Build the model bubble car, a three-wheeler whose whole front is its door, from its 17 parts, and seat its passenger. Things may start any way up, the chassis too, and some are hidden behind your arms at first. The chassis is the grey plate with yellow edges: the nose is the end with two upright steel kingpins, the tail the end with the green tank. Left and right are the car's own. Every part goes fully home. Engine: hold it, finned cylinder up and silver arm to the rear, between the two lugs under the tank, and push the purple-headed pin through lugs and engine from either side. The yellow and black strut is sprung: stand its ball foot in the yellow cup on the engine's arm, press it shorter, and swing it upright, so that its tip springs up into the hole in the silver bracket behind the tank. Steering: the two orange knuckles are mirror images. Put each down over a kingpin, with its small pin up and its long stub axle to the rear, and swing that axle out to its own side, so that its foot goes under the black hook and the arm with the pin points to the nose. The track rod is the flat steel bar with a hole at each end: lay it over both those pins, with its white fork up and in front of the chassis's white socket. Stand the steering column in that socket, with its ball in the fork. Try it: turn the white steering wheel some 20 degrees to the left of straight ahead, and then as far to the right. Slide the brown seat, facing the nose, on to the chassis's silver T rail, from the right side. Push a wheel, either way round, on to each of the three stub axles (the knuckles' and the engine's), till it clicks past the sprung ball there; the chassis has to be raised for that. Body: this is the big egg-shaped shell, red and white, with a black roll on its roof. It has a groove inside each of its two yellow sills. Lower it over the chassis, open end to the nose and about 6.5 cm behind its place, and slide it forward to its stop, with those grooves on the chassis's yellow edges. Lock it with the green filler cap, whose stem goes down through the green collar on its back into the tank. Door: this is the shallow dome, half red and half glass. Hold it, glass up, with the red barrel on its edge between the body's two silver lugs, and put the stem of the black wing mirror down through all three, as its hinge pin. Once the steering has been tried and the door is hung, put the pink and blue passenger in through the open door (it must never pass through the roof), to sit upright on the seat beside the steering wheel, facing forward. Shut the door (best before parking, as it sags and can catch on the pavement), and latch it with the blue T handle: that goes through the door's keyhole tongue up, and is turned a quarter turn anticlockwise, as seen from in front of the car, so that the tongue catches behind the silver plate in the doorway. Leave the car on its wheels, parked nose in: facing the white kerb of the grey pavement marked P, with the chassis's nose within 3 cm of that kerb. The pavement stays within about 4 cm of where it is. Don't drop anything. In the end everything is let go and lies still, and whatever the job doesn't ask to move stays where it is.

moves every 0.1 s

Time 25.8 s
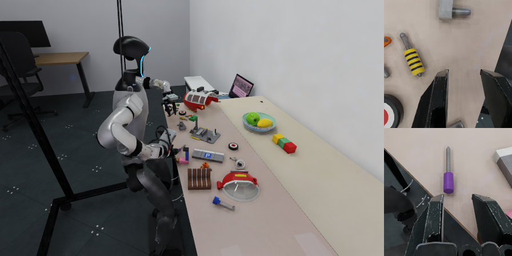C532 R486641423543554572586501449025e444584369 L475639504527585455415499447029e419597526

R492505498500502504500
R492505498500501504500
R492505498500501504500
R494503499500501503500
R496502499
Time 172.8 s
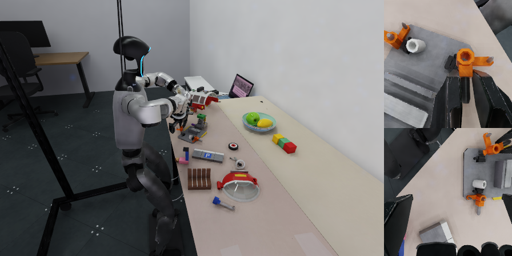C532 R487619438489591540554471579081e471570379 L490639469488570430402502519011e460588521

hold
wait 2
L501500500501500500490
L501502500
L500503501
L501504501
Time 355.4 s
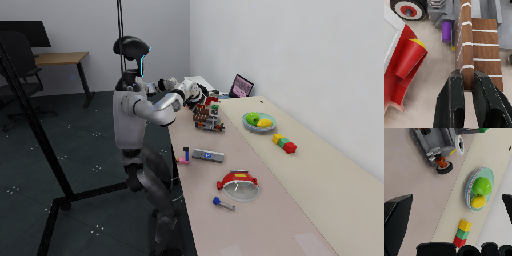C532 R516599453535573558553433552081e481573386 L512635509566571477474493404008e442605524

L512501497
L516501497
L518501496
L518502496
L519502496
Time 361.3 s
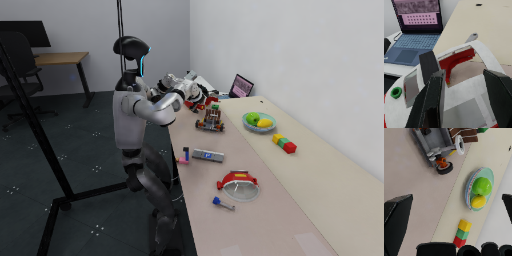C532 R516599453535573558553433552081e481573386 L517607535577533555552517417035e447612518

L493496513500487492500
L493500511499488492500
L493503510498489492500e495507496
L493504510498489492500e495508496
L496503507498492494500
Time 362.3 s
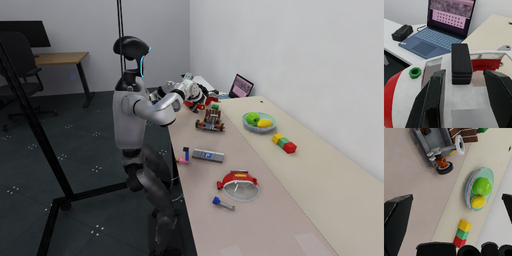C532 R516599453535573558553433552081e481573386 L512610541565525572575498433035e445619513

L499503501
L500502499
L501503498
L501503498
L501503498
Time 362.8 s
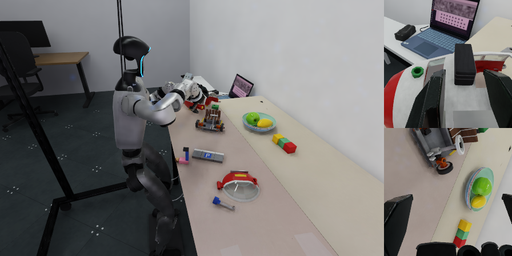C532 R516599453535573558553433552081e481573386 L512610542563524573576498435035e445619513

L501502498
hold
hold
hold
hold
L505503506
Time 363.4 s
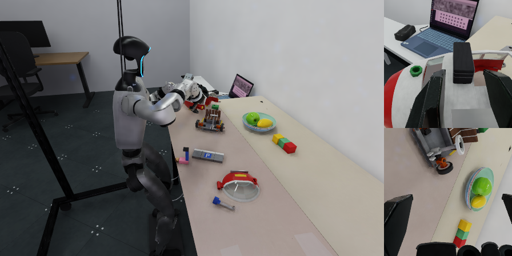C532 R516599453535573558553433552081e481573386 L513611542563524573576498435035e445619513

L509505510
L509504510
L508501509
L508500508
L507500508
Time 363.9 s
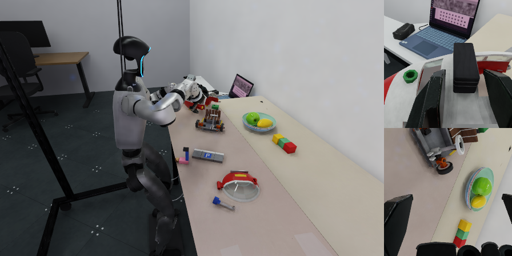C532 R516599453535573558553433552081e481573386 L516614545563525573576498435035e446618513

L506500508
L505499506
L505498505
L506498506
L506498507
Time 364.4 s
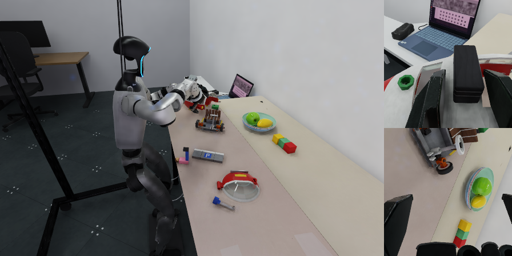C532 R516599453535573558553433552081e481573386 L518615548563526573576498435035e447618513

L504497505
L502496502501500499464
L501495501501500499464
L501495501501500499477
L501495501501500499477
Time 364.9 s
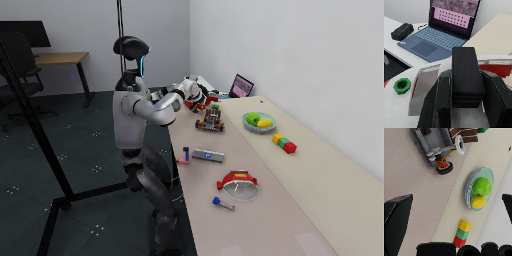C532 R516599453535573558553433552081e481573386 L519615549563526573576499435024e448617513

L501495501501500499477
L501495501
L500495501
L500496500
L501496500
L501496500
L500497500
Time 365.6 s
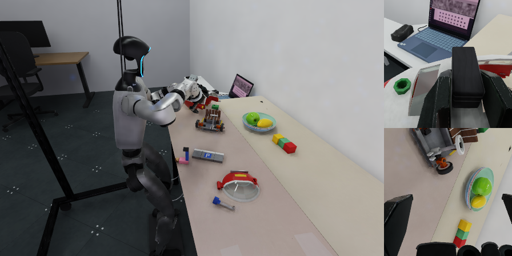C532 R516599453535573558553433552081e481573386 L519615549563525573576499435024e448617514

hold
hold
hold
hold
R505500506503500502500 L499490501
R511501512506500504500 L499479500
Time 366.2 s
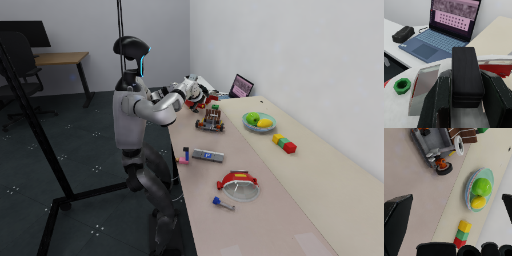C532 R517599454534573559553433551081e482573387 L519612549563524574576499435024e448616514

R519503519512501508500 L500480499
R524505522515501510500 L501488498
R525506520515502510500 L503483497501505500490
R523506516514503509500 L505470495504510498490
R519505513512503508500 L506464494505512497490
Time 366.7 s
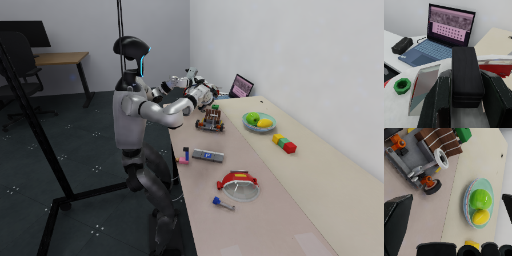C532 R526602463526564572564433537081e488580393 L519601549568520571572500431024e450612517

R518509514513503509500 L511472489503516498490
R521511515515504510500 L517480484502520499490
R522516515516506512500 L521489481501522500490
R522517513516507512500 L523496480500522501490
R520521511515508512500 L524502479499522502490
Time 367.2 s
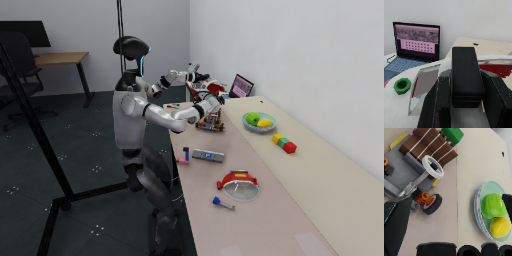C532 R535612469522553582579441518081e491589401 L527593542586517548549502413024e450606521

R519523509515508512500 L524501480499522501490
R516526507514509512500 L523498482500521501490
R514529506513510512500 L521496483502521500490
R508516504509506507500 L513498490501513500490
R505503501505503502500 L511496489502513500490
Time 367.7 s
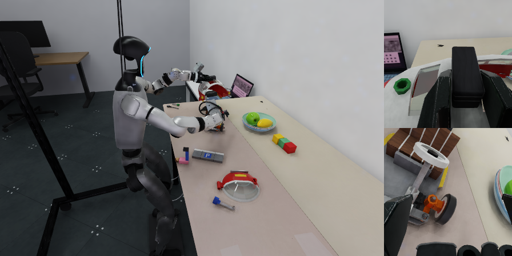C532 R540625472524544586589454499081e491599408 L535593534596518522521505402024e451601522

R502494500 L512492487502515500490
R500494502 L513491482503519501490
R499494502 L511494480502520502490
R499495502 L509504477500520505490
R499495503 L507508477498517505490
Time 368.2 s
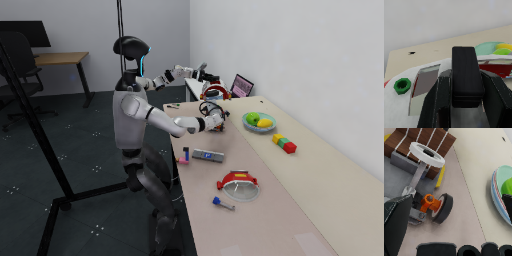C532 R540625472525543587589454498081e491599408 L539592525597522495493508401024e454596523

R499496503 L505509482497512504490
R499497502 L503507486497509503490
R499498502 L503505487496508502490
R500499501 L502504488496506501490
L502503490496505501490
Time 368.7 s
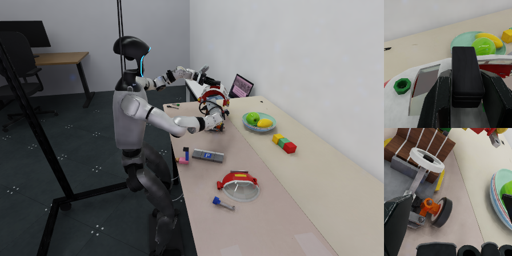C532 R540624472524542588588453498081e492599408 L539596520594528482480505402024e455595522

L502501491497504500490
L502502492497504501490
L502501492497504500490
L502501492496504500490
L502499494497503500490
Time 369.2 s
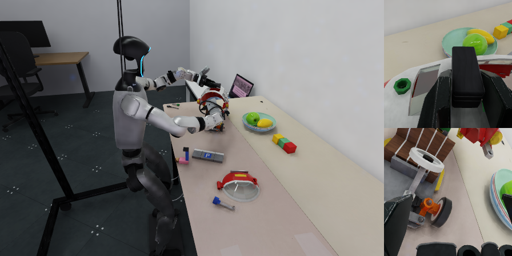C532 R540624472524542587588453498081e492599408 L540599517592530476475502403024e456596522

L502498496497502499490
L502496498
L502495499
L502496499
L501495499
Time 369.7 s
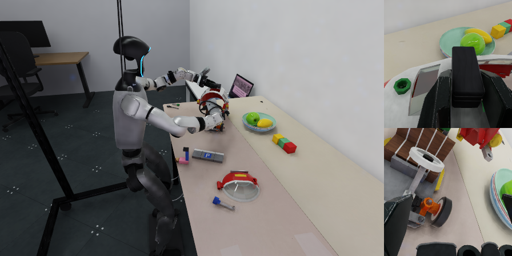C532 R540624472524542587588453498081e492599408 L540599516592530475474501404024e456596522

L501495499
L501496499
L501497500
hold
hold
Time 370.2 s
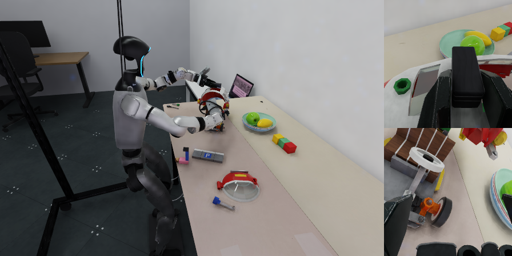C532 R540624472524542587588453498081e492599408 L540598516592529475474500403024e456596521

hold
hold
L499508497
L498516494
L497523492501500499490
L497522491501500498490
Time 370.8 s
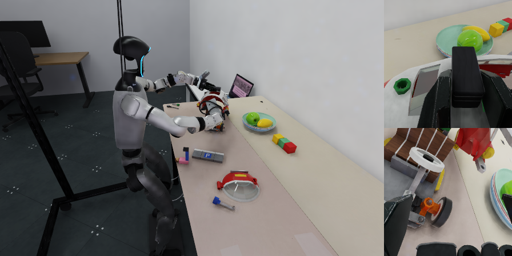C532 R540624472524542587588453498081e492599408 L539604514592529474473500404024e455599521

L498513494
L499510496
L499511497501500498490
L498515497
L498511498
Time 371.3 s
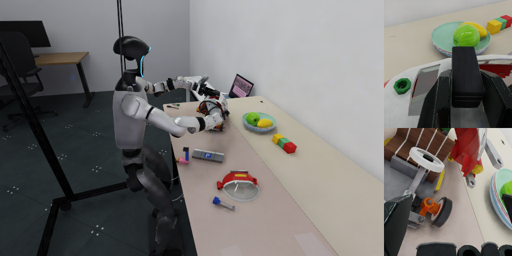C532 R540624472524542587588453498081e492599408 L539609512593526474473500404024e453604520

L499508498
L499509496
L499509497
L498510497
L498510497
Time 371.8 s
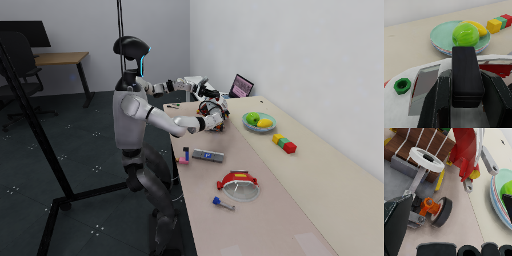C532 R540624472524542587588453498081e492599408 L539611511593525474473500404024e453605520

L498510497
L499507498
L499505499
L499505499
L499505499
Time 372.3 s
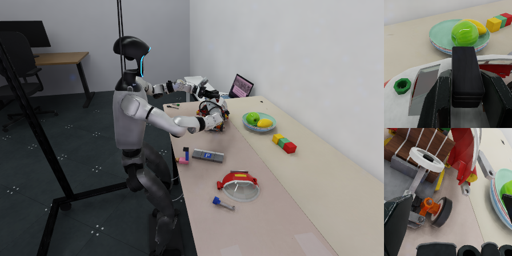C532 R540624472524542587588453498081e492599408 L538613510593525474473500404024e452606520

L499505499
L499504500
hold
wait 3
L500500499
L500501497500499499490
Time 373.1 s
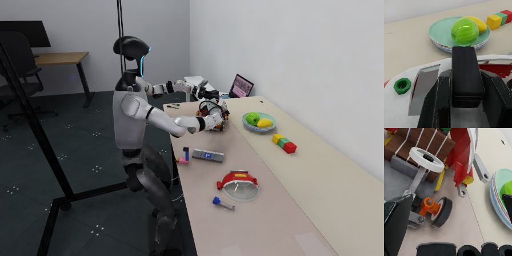C532 R540624472524542587588453498081e492599408 L538614510593526474473501404024e452606520

L500501498
hold
hold
hold
hold
hold
L500499500
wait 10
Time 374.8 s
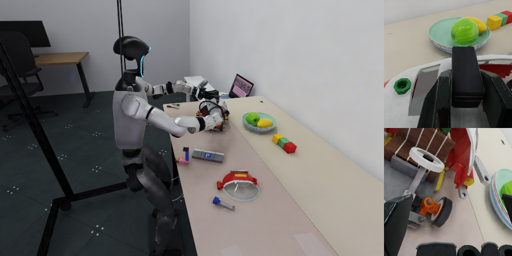C532 R540624472524542587588453498081e491599408 L538614509593525475474501404024e452607519

R497508494497500502460
R493517488494499503460
R487527481491498505460
R483533478489498506460
R484529481490497505464
